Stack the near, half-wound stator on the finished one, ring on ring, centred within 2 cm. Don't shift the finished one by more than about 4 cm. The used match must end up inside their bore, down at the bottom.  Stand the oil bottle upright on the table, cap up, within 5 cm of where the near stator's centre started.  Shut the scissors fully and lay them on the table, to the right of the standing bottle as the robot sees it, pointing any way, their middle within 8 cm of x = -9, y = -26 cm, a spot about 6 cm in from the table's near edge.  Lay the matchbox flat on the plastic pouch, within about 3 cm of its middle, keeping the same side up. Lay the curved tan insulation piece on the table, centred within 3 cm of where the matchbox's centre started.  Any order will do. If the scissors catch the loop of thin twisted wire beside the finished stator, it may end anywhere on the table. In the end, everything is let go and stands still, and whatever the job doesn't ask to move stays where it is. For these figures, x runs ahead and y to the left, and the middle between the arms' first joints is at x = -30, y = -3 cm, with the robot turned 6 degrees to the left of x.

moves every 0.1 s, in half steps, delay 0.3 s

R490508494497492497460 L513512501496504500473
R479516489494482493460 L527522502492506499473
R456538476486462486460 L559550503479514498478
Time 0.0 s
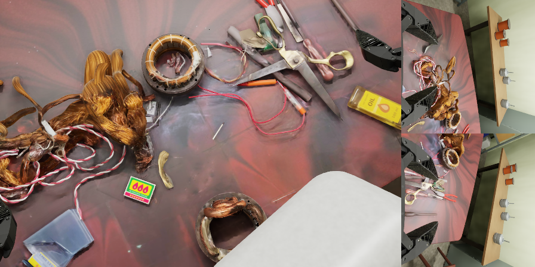C578 R569731345449558564577498564093e608722233 L415730275486556581599503515093e472722170

R438552466480446479460 L585570504471522497491
R427560462482436471470 L603582507466528499500
R422564459485432468480 L607588507463528500500
R420566457488430467491 L611590509465528501500
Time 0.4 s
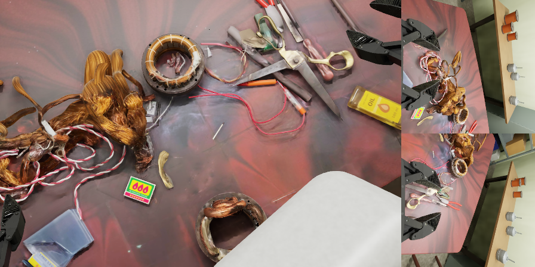C578 R560737340441568544558498581046e617718242 L426739276494567574600502506066e467721169

R422566457490430466500 L608588510464528503500
R424564458495430464500 L615594508461528501500
R423564460500430463500 L636610510455532503500e557542603
R424566463506430464500 L653626511450538506500e554536606
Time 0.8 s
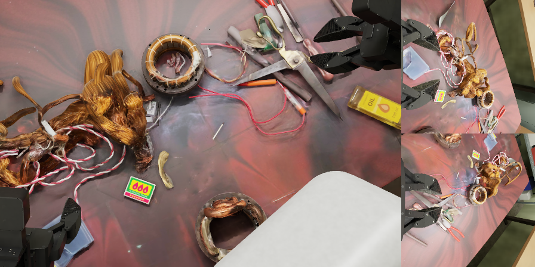C578 R544750332446584508512498599027e627709266 L443755276504582557599503489066e459720173

R426566463511430463500 L658632510451542510500e557530603
R427568462514430465500 L624602509462534508500e556520575
R424570463517430468500 L571558505480520502500
R432570466520434473500 L517520505493504501500
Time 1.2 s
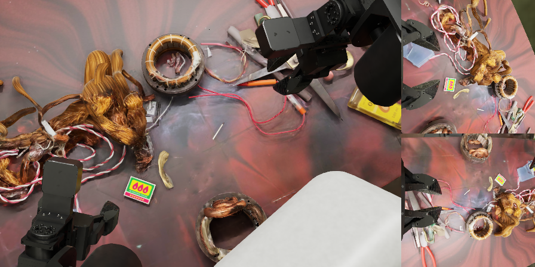C578 R530764324472595490462499592027e618702288 L461774277507594533596502473066e465725185

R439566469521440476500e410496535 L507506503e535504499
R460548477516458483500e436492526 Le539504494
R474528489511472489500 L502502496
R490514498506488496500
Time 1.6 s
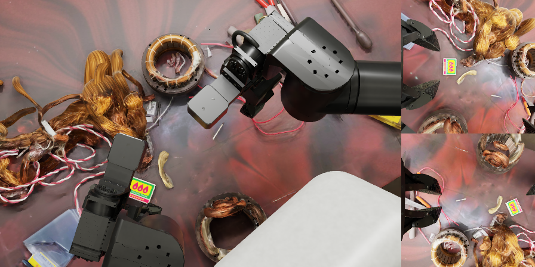C578 R515778316495600495423499564027e601703298 L470781278509597524593501464066e472727193

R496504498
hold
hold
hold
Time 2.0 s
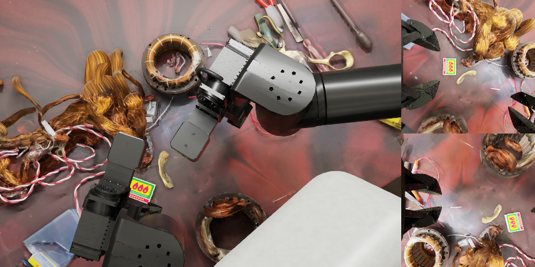C578 R512782315500600500416500555027e593702300 L470782278509597524594500465066e475727192

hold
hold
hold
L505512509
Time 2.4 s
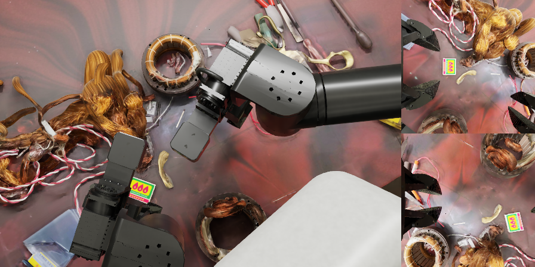C578 R512782315500600500416500554027e593702300 L470782278509597524594500465066e475727192

L508524516
L515544521
L515556528
L510544517
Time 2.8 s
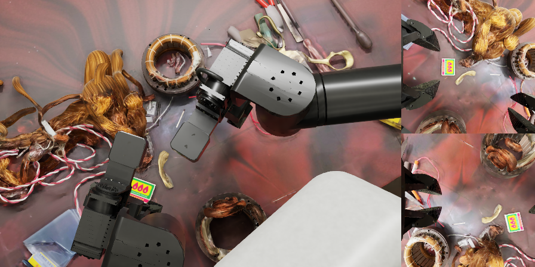C578 R512782315500600500416500554027e593702300 L471784279509597524594500465066e477728193

L506528507
L501514503500500500468
L503506499500500500468e492500499
L501502498500500500476e487500499
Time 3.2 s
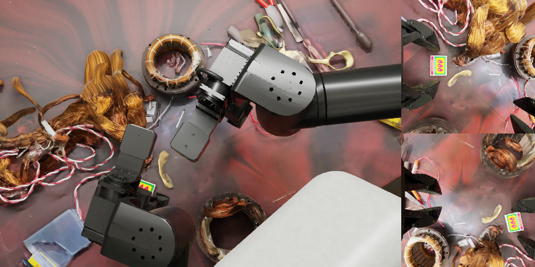C578 R512782315500600500416500554027e593702301 L473793283509597524594500465066e481728195

L498500499500500500491
L500500500500500500492
L500500500500500500492
hold
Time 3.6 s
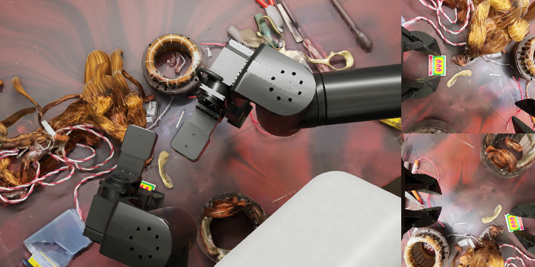C578 R512782315500600500416500554027e593702301 L473794283509597524594500465043e480728195

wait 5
L498482499
L495466496
R484502502500494500495 L455460473501508503490
R468504504500490500495 L421462446499516502490
R432506509500478500500 L390478425499516502490
R405508511500468500500 L382488419501516503490
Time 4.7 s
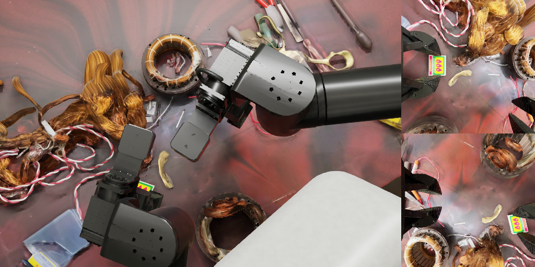C578 R511782315500600500415500553026e591702301 L471788281510596524593500462043e474727192

R416528509500476500500 L379496416500516504490
R443548503500486500500 L384498420498514504490
R476550495499492497500 L412498440499508502490
R492536493 L439498460499504502490
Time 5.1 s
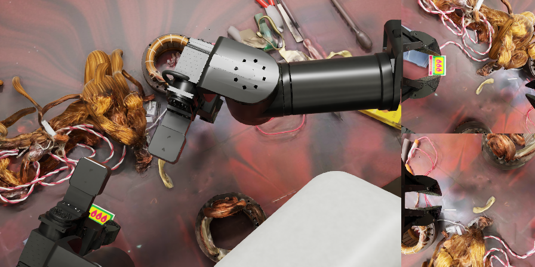C578 R495785317499600501407499537022e580701302 L450785266514596523586500450043e461722177

R500522496 L472500480e482484482
R500516494 L487502490e486490492
R500508494498500499477 L498502495
R500506494498500499477 L503502497
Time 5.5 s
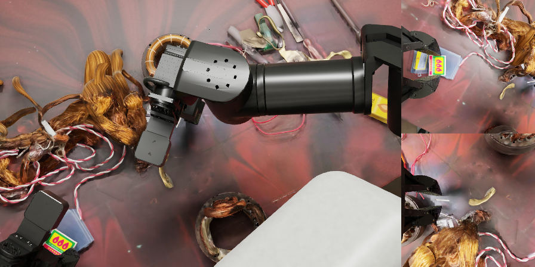C578 R492792317500600501406500535022e573702301 L437785258514596522584500446043e455717168

R499504493500500500486
R499502493
R499502493
R500502494
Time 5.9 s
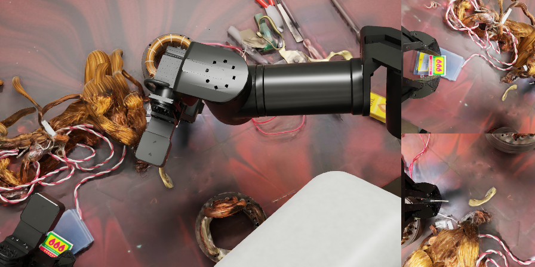C578 R492793317500600501406500535001e573702300 L437785258514597522584500446043e454716167

R500502494
R500502496
R500502496
R500502496
R500502496
R500502496
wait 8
R503486499 L500512500
R504468500 L500526500
R507426509 L503530499
R505390519 L503526499
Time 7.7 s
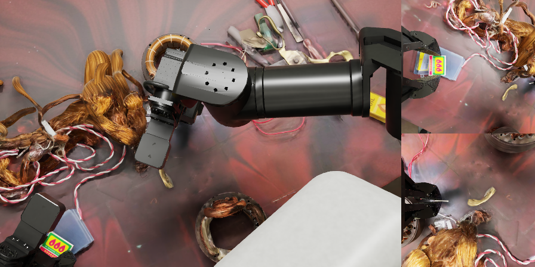C578 R492793315500600500406500534001e573702301 L437785258513597522584501446043e454716167

R491396559 L503514499500500500516
R485420595 L502504501500500500516
R486454624 L502502501500500500512
R481480631 L502500501500500500505
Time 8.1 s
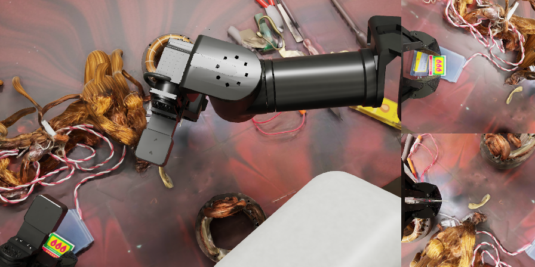C578 R493777317501600499406501533001e575698304 L437790257513597522584500446045e455717167

R486490598
R492488566
R495492533
R497492518
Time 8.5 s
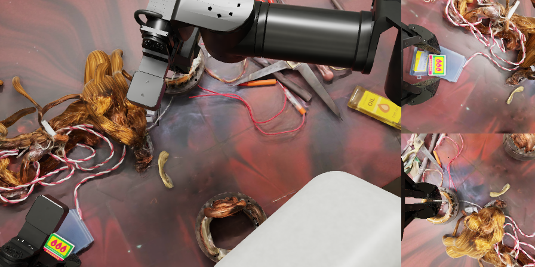C578 R491772339501600500406501534001e570691308 L437790257513597522584501446057e455717167

R496492509
R495492507
R497492507
R497492507
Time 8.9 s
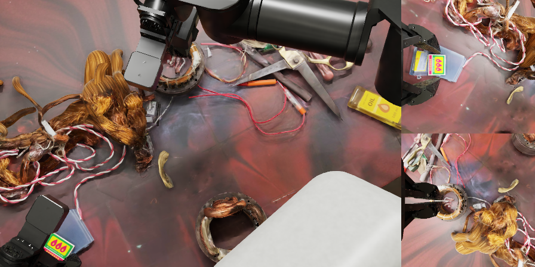C578 R491772342501600500406501534001e567689309 L437790257513597522584500446058e456717167

R498492506
R498496504
hold
hold
hold
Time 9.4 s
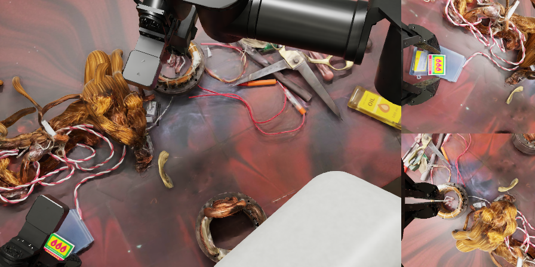C578 R490771342500600500406500534001e567689309 L437790257513597522584500446058e455717167

hold
R497516497 L500488500
R494532493 L500474500
R495558485 L497448501
R499578487 L497426501
R505566489 L496438505
R506546491 L496458505
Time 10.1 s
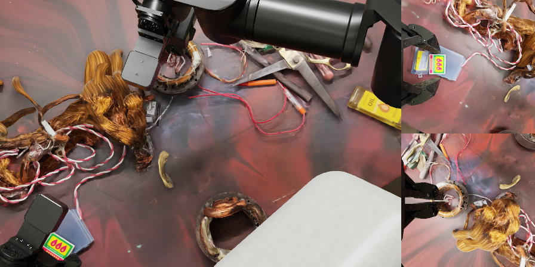C578 R488777343499600501406499535001e565690308 L438785257514597521584499446058e454716167

R500522494498498499514 L498480499e475486498
R500510494498498499508 L497494501e479488498
R500504496498500499505
R499502493
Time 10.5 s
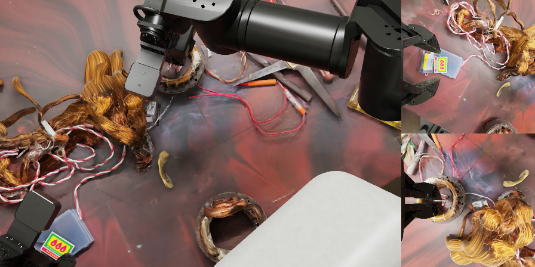C578 R489786342500600501406500535003e562692305 L437775258514597522584500446058e450715167

R498502495
R498502495
R500502496
hold
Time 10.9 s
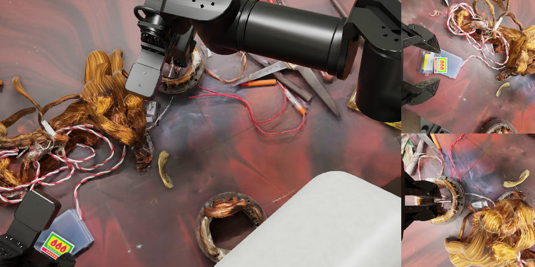C578 R489786342500600500406500535008e561692305 L437775258514597522584500446058e448714167

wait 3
R500486500
R500470500
R501430503
R500398504
R520410467498488506540
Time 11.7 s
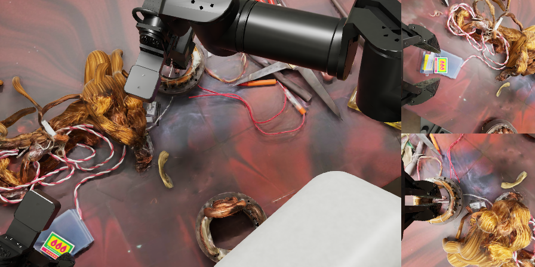C578 R489784341501600499406501534008e564691306 L437775258513597522584500446058e448714167

R542438429493478506540
R565474404490474503534
R565486395490472504516
R570494392488472504507
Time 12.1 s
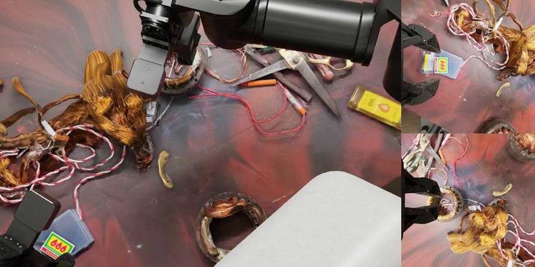C578 R494768334500600497404501527035e575690309 L437775258513597522584500446058e448714167

R570494392488472502500
R568496392489472500500e568492493
R565500388487472499500e559490494
R562506389487470499500
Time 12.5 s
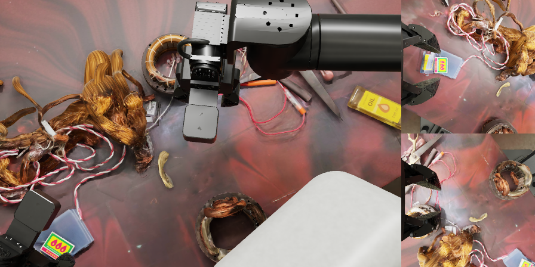C578 R508766312499599489400500507051e592692309 L437775258513597522584500446058e448714167

R558510385487470499500
R548520388488474497500
R537526394490476498500
R525520424492482499500
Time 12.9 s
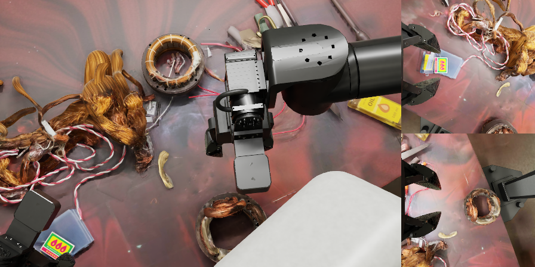C578 R520767288503598480401500486051e602692306 L437775258513597522584500446058e448714167

R514512450494488498500
R504506480e494496504
R501502492e497492507
R500498504
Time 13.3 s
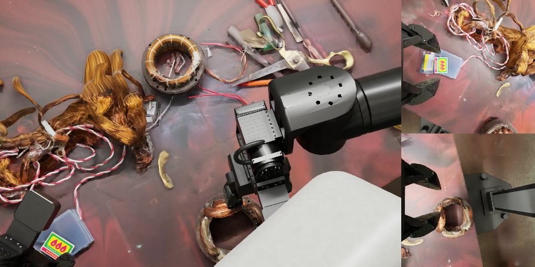C578 R525770272507597475404500474051e604694304 L437775258513597522584500446058e448714167

R498498504
hold
hold
hold
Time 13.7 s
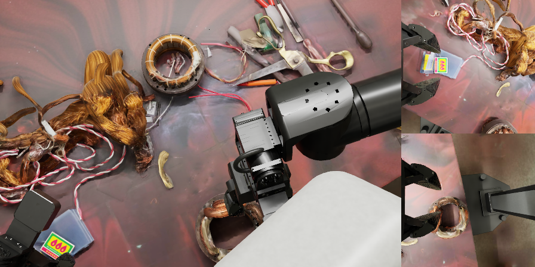C578 R525771271507597475404500473051e604694304 L437775258513597522584500446058e448714167

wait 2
R502512496
R502524490
R506548481
R506566474
R511570474
R509564478
R507544483
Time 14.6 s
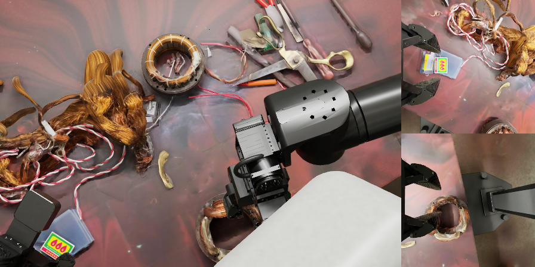C578 R526779269507597476404500473051e603696303 L437775258513597522584500446058e448714167

R505526487
R501512492500498500460
R500504496500498500460
R500502496499500502460
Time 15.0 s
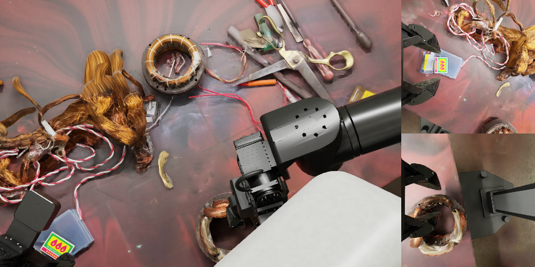C578 R527789266507597475404500473051e602699301 L437775258513597522584500446058e448714167

R500502500500500500472
R500502500500500500471
R500502500500500500471
hold
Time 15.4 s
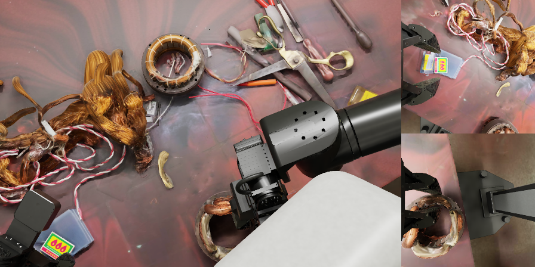C578 R527789266507597475404500473029e602700300 L437775258513597522584500446058e448714167

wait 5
R500486500
R500472500
R491446527499502502490
R477424556498504504490
R464412600502510505490
R462412619504512506490
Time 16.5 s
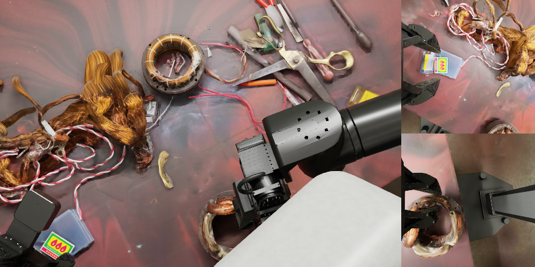C578 R529785266510596474404502473029e603698302 L437775258514597522584500446058e448714167

R459430632504512506490
R456446640502512505490
R453464643503512503490
R448474643505512504490
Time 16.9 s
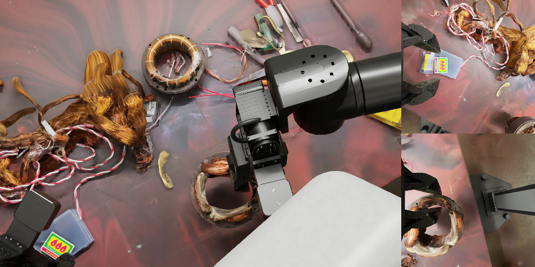C578 R525771287507596473402502480029e602691307 L437775258514597522584500446058e448714167

R444482641502514505490
R441482640500514504490
R427484630502514505490
R417484618502512505490
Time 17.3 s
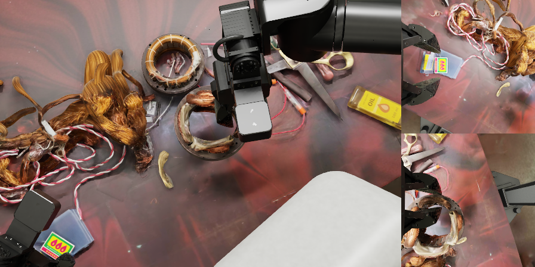C578 R518769315505596474401502488029e591686312 L437775258514597522584500446058e448714167

R427496583500508504490
R444508559500508504490
R471516529
R486514514
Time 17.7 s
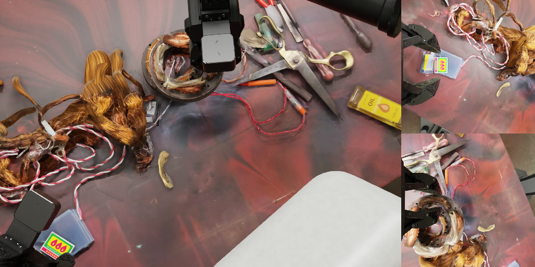C578 R505770337502596474400501496029e569683312 L437775258514597522584500446058e448714167

R491508507
R497506503
R497504503
R497504501
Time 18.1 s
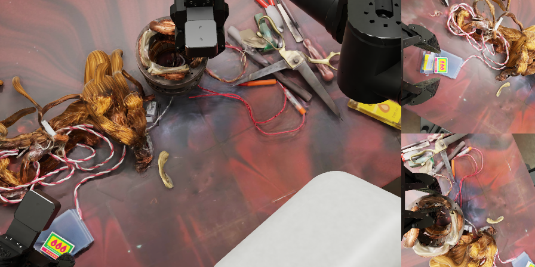C578 R502773340500597474400500498029e552680308 L437775258514597522584500446058e448714167

R497504501
R498504499
R498504499
R500504500
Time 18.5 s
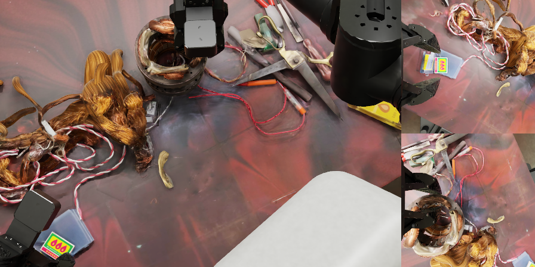C578 R502773340500597474400500498029e551680307 L437775258514597522584500446058e448714167

R500504500
R498504499
R498504499
R500504500
R500504500
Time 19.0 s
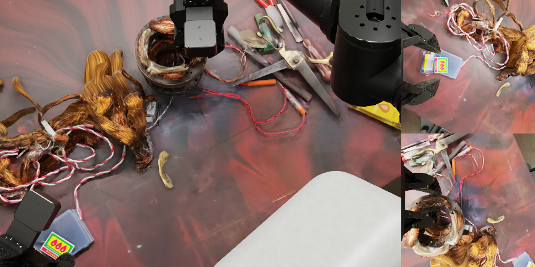C578 R502773340500597474400500498029e551680307 L437775258514597522584500446058e448714167

R498504499
R498504499
R498504499500500500521
R498504499500500500521
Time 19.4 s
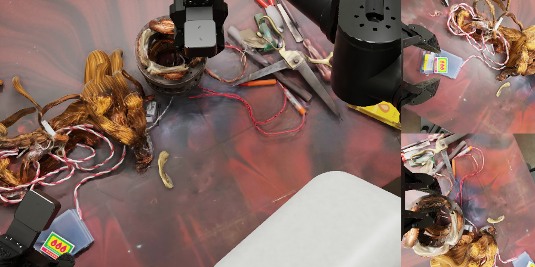C578 R502773340500597474400500498029e550680307 L437775258514597522584500446058e448714167

R499504497500500500519
R501502498500500500508
R501484498 Le484490498
R500466500 Le479488498
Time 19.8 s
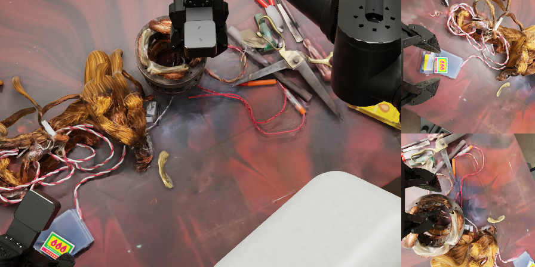C578 R501774340500597474400499498047e551680307 L437775258514597522584500446058e447713167

R495426502e611488550 L507498505499512502467
R498394499e614474549 L518500509497522501467
R538406485511482505513e634472542 L537500521495544502475
R573440480522468505513 L552500532494562504491
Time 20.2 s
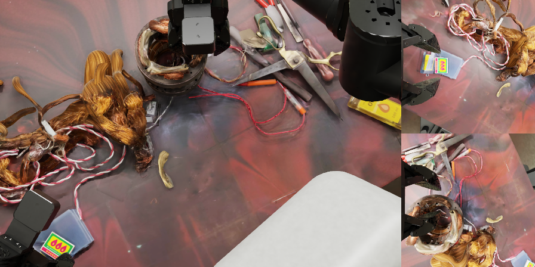C578 R502768341501597474400501500048e560679311 L438775258514597521582501443050e444712168

R608492473526462504510 L558500537495572507500
R618522466527458507500 L560502538494576509500e434474566
R628536462527458507500 L561502540496576509500e441476575
R624534460527456509500 L560502539498578510500
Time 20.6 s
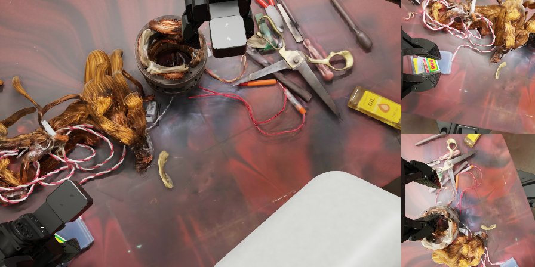C578 R514755338501599488402499481060e588675316 L447775264517598511553501415025e437710175

R624532460525456512500 L562504538498578510500
R624534460524458514500 L561504540499576508500
R624532462524460516500 L562506543501576507500e487490585
R622532459522460515500 L562508543503574508500e490486589
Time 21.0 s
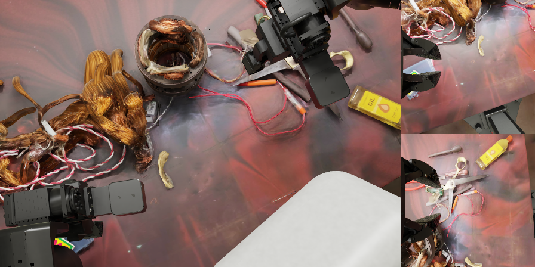C578 R540763332494599509413499451061e617672308 L460775272513599500497501400025e429707190

R625534458519460516500 L561512540503576508500
R621538457517460518500 L564516539504576506500
R582526464507476509500 L536510523502542501500
R579530461505480509500 L535514521502538501500
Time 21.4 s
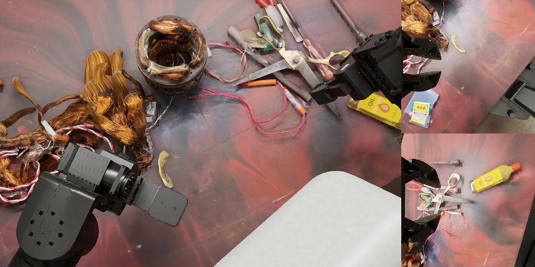C578 R563769326475594523432500427061e641663292 L473776281504600497443500418025e428707206

R584532474513470521500 L545522527504556502500e507480568
R599540463505478509500 L545518523504546500500e506480561
R573530469501488503500 L523512514502528501500
R526510489500494504500 L513508501498512499500
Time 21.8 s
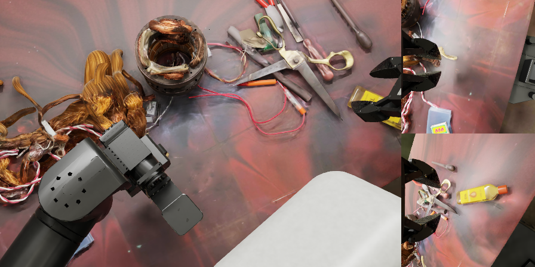C578 R579774322457587525450500413061e652652278 L482780288501600500415500447025e431706218

R517508494e498492506 L507502499
Re497494507 L502502494
L505502493
L505502493
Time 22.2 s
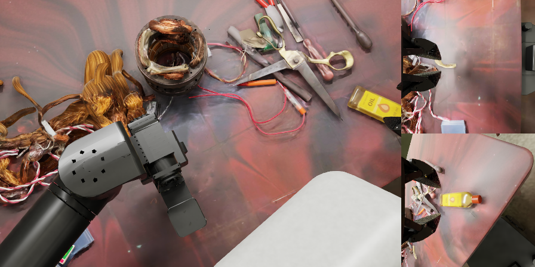C578 R588778318455586522455499411061e654649274 L484781290498600501409499458025e432704226

R498498504 L505502493
L502502496
hold
hold
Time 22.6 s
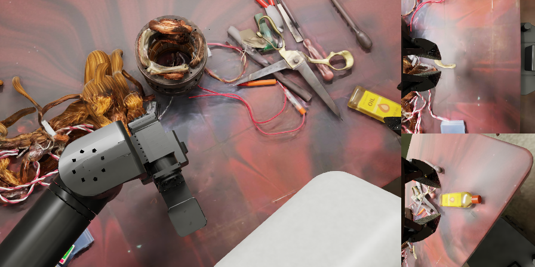C578 R588778318455586522455499411061e653648274 L485781290499600500409500458025e432704226

hold
hold
R505514498 L502510494
R508530497 L504522491
